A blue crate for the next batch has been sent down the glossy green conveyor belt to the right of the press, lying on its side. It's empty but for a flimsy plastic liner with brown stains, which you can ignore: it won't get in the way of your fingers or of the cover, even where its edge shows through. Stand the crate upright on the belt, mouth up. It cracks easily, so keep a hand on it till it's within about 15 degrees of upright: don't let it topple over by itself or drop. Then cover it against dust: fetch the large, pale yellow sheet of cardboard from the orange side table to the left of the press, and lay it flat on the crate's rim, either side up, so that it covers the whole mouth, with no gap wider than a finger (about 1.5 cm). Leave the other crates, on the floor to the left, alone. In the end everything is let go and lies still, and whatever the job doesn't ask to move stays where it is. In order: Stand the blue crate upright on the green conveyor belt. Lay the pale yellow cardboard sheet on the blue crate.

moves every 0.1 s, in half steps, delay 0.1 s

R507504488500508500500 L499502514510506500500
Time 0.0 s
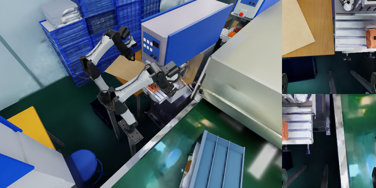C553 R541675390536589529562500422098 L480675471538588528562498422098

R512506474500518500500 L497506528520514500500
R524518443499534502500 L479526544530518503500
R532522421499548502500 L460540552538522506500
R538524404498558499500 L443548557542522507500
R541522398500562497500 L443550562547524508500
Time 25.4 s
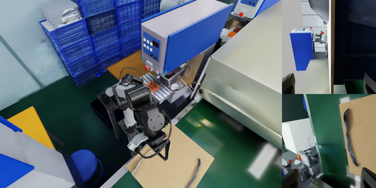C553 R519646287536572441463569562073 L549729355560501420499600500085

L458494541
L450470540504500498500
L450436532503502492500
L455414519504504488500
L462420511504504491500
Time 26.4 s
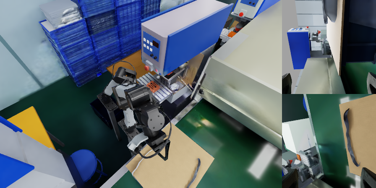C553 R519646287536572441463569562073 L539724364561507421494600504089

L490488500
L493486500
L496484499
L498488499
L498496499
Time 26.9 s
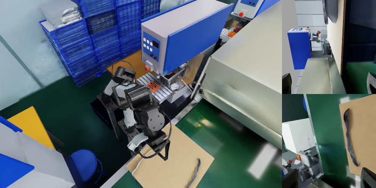C553 R519646287536572441463569562073 L538723364561507421495600505089

hold
hold
hold
hold
hold
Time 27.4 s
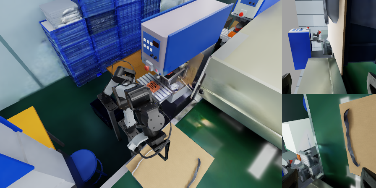C553 R519646287536572441463569562073 L538723364561506421495600505089

hold
hold
hold
hold
hold
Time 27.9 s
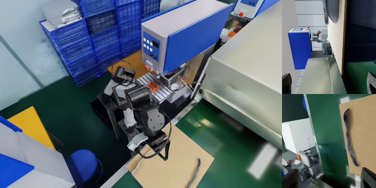C553 R519646287536572441463569562073 L538723364561506421495600505089

hold
hold
hold
hold
hold
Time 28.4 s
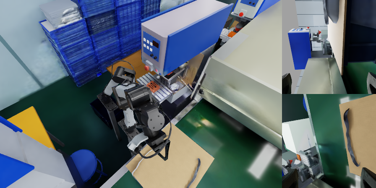C553 R519646287536572441463569562073 L538723364561506421495600505089

done
